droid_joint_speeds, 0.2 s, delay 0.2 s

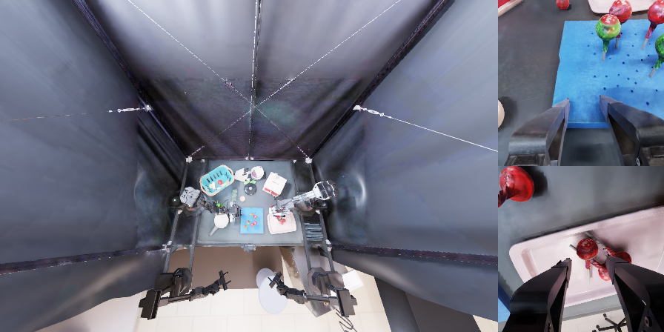R joints 13 -4 42 12 58 100, -103 -228 47, -15 -14 -98, -5 -99 15, 34. L joints -21 16 57 -29 -49 9, -71 60 32, 4 -90 -44, -100 -5 -1, 31. Camera -252 44 1246, 44 -3 -90, 0 -100 3

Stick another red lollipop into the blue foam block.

[0.03, 0.06, 0.05, 0.01, -0.11, 0.00, 0.46, 0.00, 0.00, 0.00, 0.00, 0.00, 0.00, 0.51]
